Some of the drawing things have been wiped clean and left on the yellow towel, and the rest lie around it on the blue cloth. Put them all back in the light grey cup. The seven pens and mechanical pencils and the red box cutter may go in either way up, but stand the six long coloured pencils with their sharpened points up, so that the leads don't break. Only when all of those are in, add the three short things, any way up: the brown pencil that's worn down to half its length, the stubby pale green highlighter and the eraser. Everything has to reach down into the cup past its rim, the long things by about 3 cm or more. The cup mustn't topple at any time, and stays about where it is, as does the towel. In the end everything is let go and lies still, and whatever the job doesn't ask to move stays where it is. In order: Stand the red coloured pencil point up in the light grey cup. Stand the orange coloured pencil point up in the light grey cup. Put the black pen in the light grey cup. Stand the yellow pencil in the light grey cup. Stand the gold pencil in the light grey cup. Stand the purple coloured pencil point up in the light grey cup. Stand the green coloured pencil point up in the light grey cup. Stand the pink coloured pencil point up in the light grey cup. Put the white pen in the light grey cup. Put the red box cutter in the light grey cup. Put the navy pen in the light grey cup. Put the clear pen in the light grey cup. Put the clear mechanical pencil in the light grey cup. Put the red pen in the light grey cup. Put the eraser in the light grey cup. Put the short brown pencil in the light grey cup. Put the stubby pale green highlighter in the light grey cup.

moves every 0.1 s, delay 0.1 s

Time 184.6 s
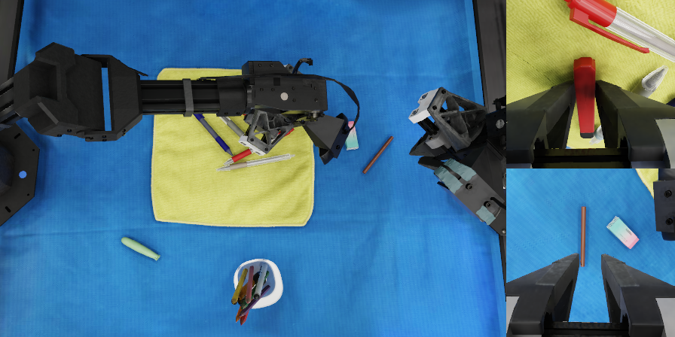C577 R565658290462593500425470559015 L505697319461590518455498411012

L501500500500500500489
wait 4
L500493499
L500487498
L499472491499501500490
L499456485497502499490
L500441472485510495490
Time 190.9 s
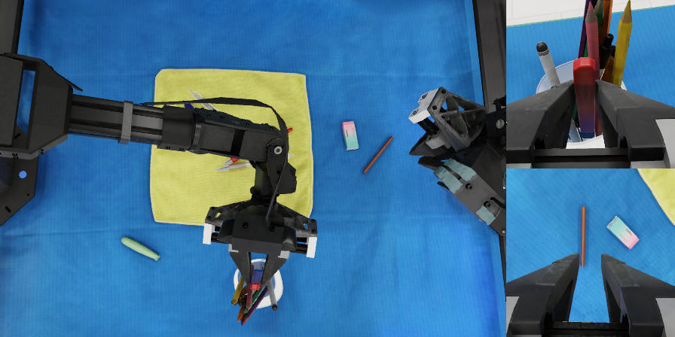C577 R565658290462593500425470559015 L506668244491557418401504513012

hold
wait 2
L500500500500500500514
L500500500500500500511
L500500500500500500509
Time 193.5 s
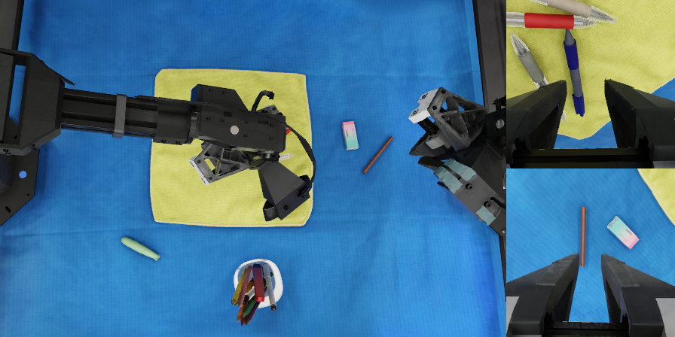C577 R565658290462593500425470559015 L492685302468592524425491435026

L498511510510500497500
L499506505505501499500
L500502501503501499500
hold
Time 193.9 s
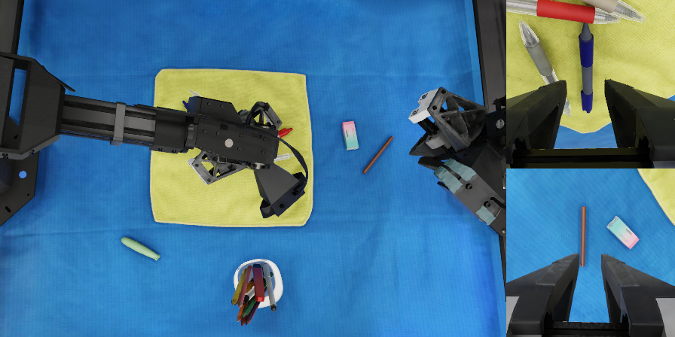C577 R565658290462593500425470559015 L492688304470591530426498433026

hold
hold
hold
hold
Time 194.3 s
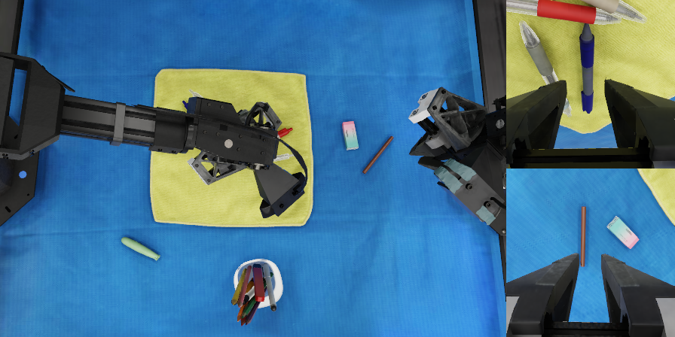C577 R565658290462593500425470559015 L492688304470590531425498433026

hold
hold
hold
hold
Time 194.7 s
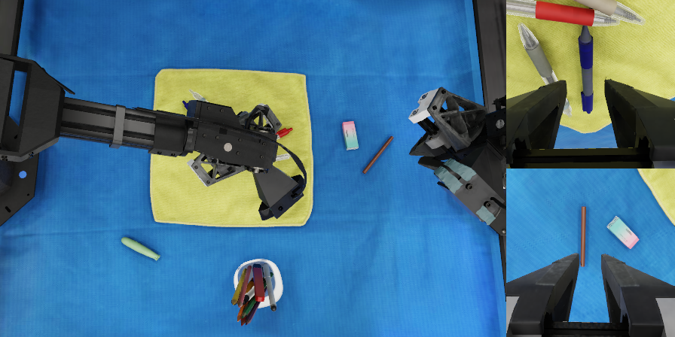C577 R565658290462593500425470559015 L492688304471590532425499434026

hold
L498503502
L496508504
L495513505
L495516506
L496516506
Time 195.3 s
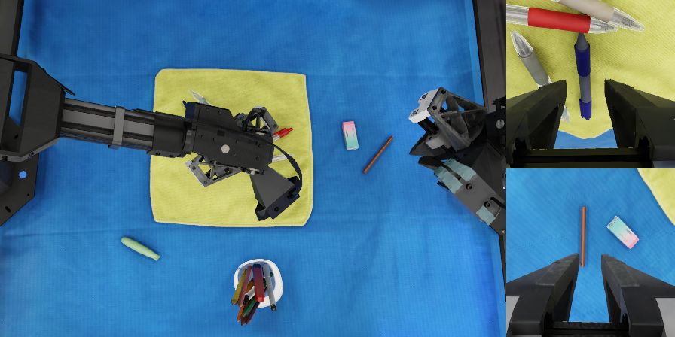C577 R565658290462593500425470559015 L491692304472590532424499435026

L498515506
L498512505
L498509505
L498506505
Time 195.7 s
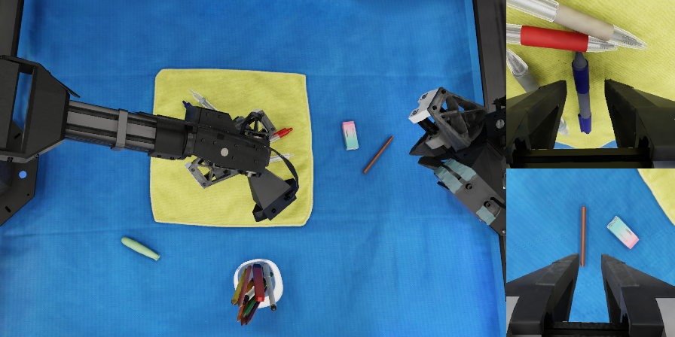C577 R565658290462593500425470559015 L490695304472590532424499435026

L499504505
L498503505
L498503505
L499501504
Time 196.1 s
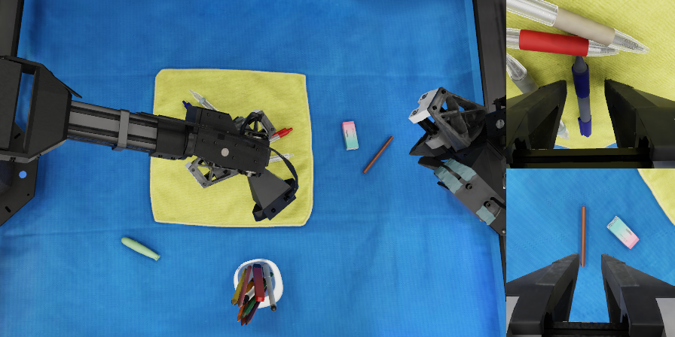C577 R565658290462593500425470559015 L490696305471590532424499435026

L499501502
hold
hold
L500500500500500501485
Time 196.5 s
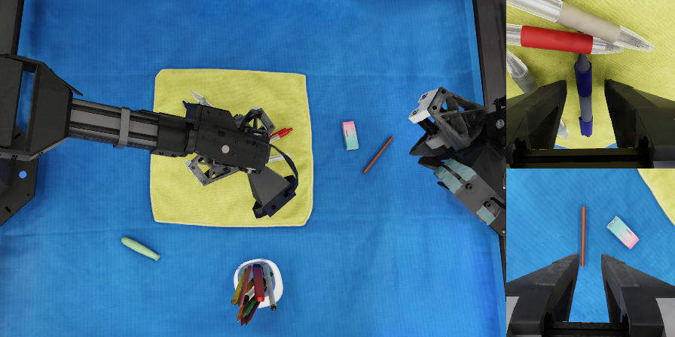C577 R565658290462593500425470559015 L490696306471590532425499434026

L501500500500500501485
L501502500500500500491
L503503500
L503502500
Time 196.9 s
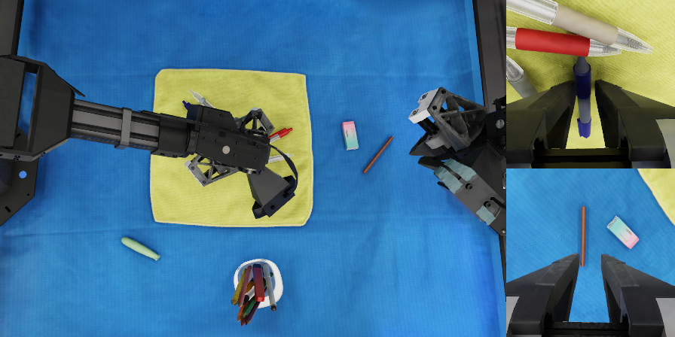C577 R565658290462593500425470559015 L490697306470590532425498434012

L501502500
L502501500
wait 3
L501501500500500500488
L501500500500500500488
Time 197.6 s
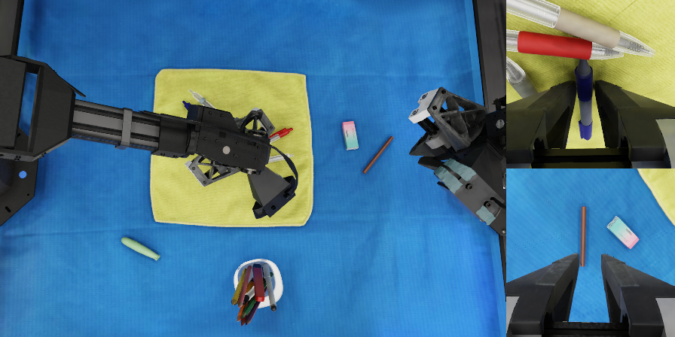C577 R565658290462593500425470559015 L490697306471590532425499434008

L501501500500500500492
L501501500500500500492
L501500500500500500492
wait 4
L501494499
L501488498
L503471492498500500492
L506455485497501499492
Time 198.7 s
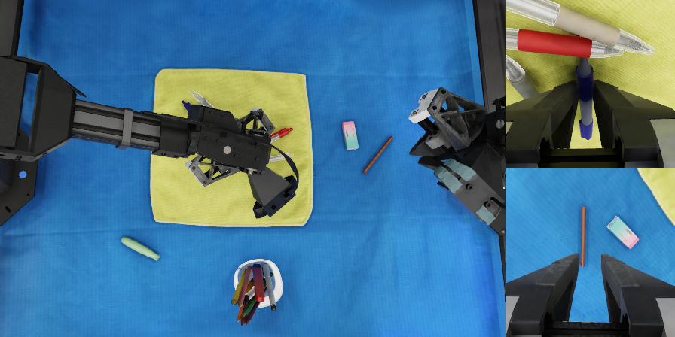C577 R565658290462593500425470559015 L489696305468590531425497433008

L511439472487504499492
L515432460477506499492
L516432450470508498492
L516435447467510496492
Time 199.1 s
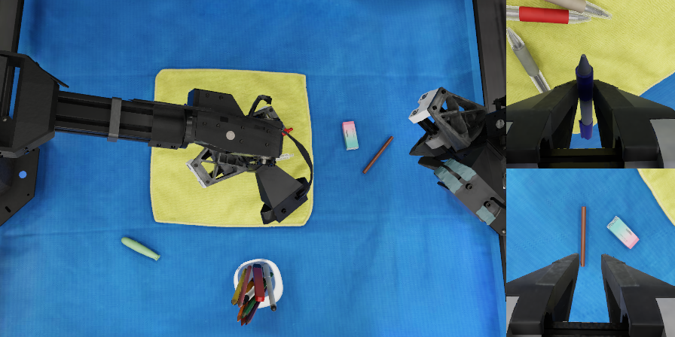C577 R565658290462593500425470559015 L493678295468594512422482439008

L517438444465511493492
L517439444464512492492
L517441444463514489492
L516445443462515487492
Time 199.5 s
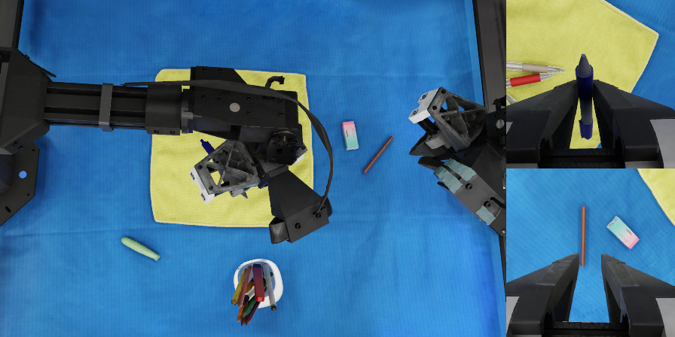C577 R565658290462593500425470559015 L499659276475594477413467462008

L516450444461517483492
L515455444459518480492
L514463449458518477492
L513467453458517474492
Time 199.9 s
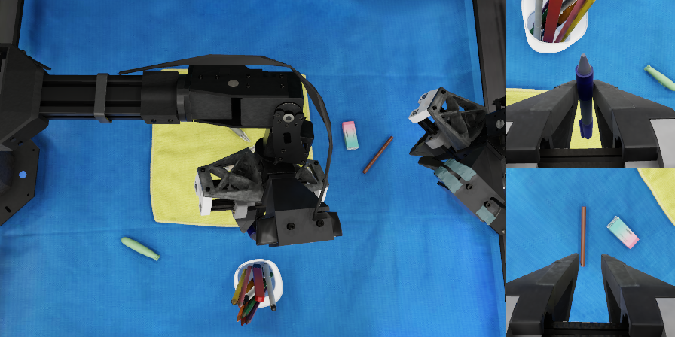C577 R565658290462593500425470559015 L505646257485578440402478497008

L508481460466513478492
L505492466473509483492
L501499476484505490492
L498504483492503496492
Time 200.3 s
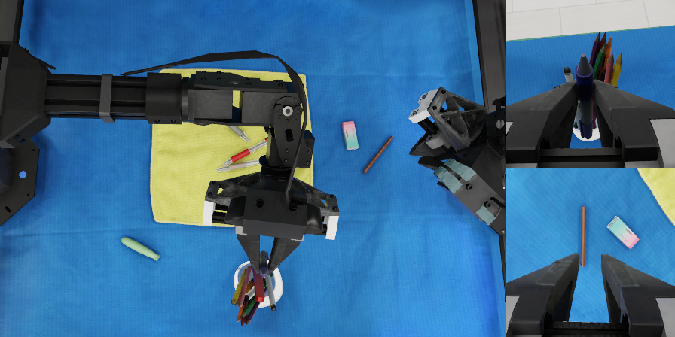C577 R565658290462593500425470559015 L508643247492559419401503512008

L497503489496501499492
L496500491497502499492
L496496492497502499492
L496495493
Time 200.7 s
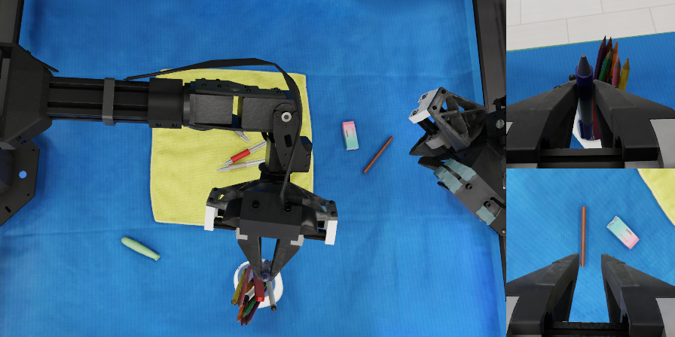C577 R565658290462593500425470559015 L508645246492557419401504512008

L496495493
L496495493
L497496493
L498496496
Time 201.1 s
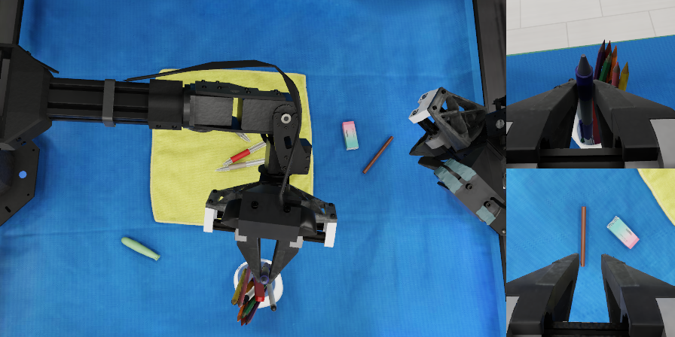C577 R565658290462593500425470559015 L508645245491556418401504513008

L498497498
L499497500
L500498501
L500498501
L500497501
L500498501
L500498501
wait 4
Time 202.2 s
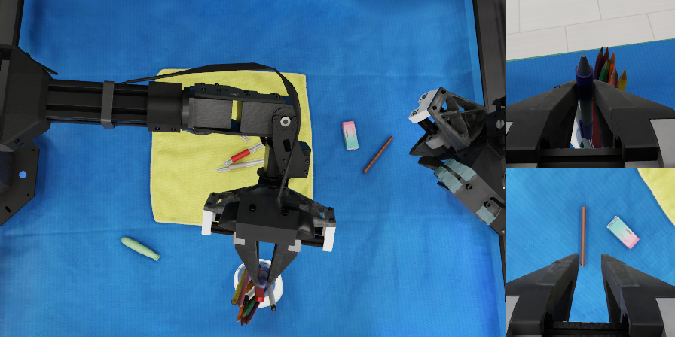C577 R565658290462593500425470559015 L507644244491556417401504514008

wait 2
L500504499
L500508498
L500520499
L501531501
L502538502
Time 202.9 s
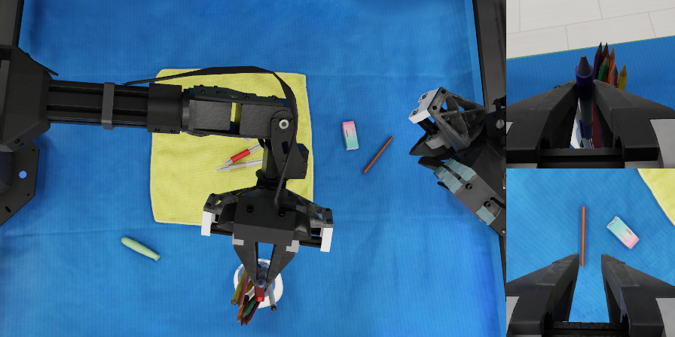C577 R565658290462593500425470559015 L507648244491556417401506514008

L502544502
L502543501500499503492
L502539501500499503492
L501530501
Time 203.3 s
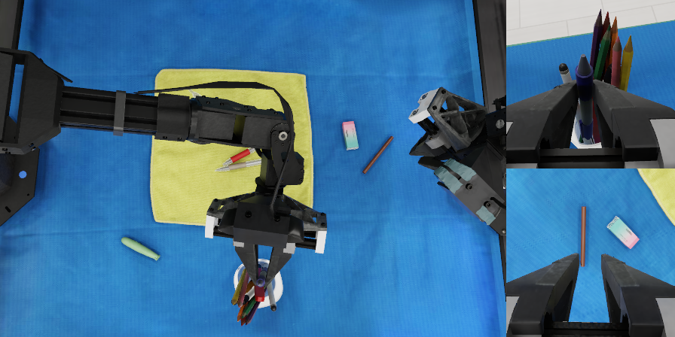C577 R565658290462593500425470559015 L508660244492556417401506514008

L500523501
L500516501
L501513501
L501511501
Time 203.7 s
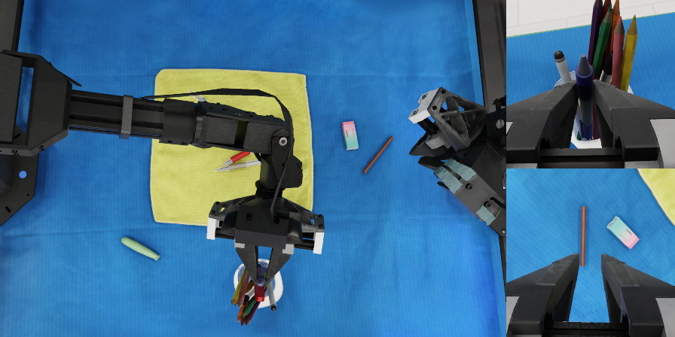C577 R565658290462593500425470559015 L508663244492556417401506514008

L501510501
L500510501
L500509501
L500507501
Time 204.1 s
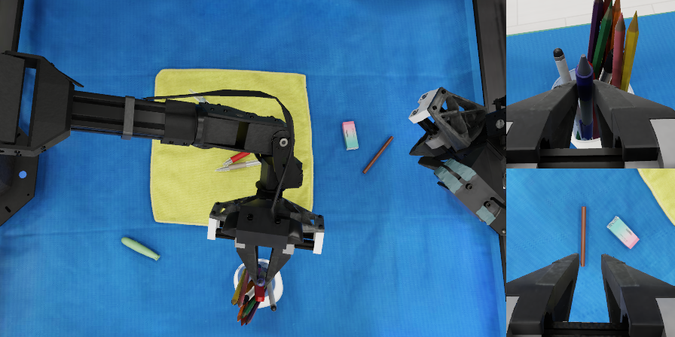C577 R565658290462593500425470559015 L508664244491555417401505514008

L500505501
L500502501
L500502501
hold
